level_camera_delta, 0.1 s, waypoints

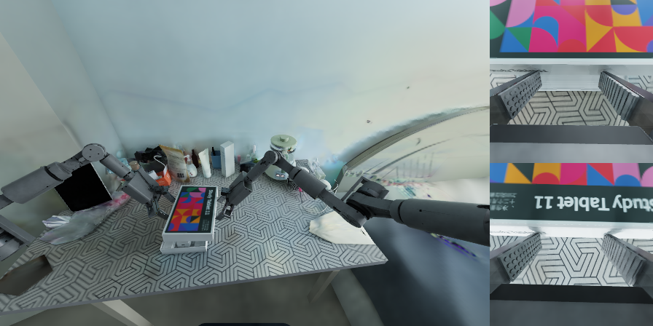R -110 571 454, -62 78 -7, -6 4 100, 81. L -302 554 445, 50 87 0, 6 -4 -100, 79. Base. Camera 650, 0 58 81, 100 0 0

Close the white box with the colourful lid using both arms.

R489506499502502498500 L489504500502502498502 B500500500
